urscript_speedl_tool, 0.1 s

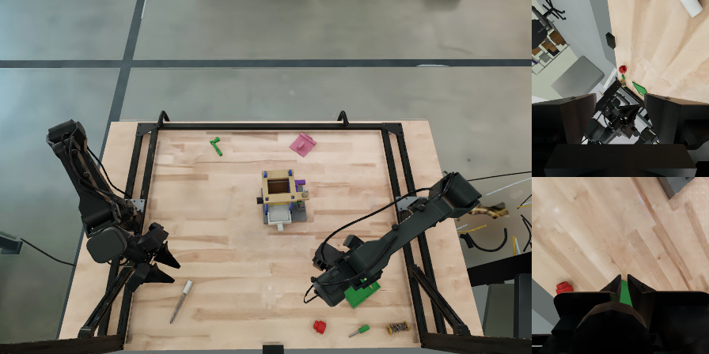R 203 931 136, -9 99 10, 58 -3 81, 8. L -237 863 119, 79 44 -42, 2 67 74, 51. Camera 1027, 1 91 42, 100 -1 0

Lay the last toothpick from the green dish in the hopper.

speedl(in_tool([-0.141, 0.052, 0.046, -0.10, 0.13, 0.35]), a=5) # right
rq_move(229) # right
speedl(in_tool([0.000, 0.000, 0.000, 0.00, 0.00, 0.00]), a=5) # left
rq_move(89) # left
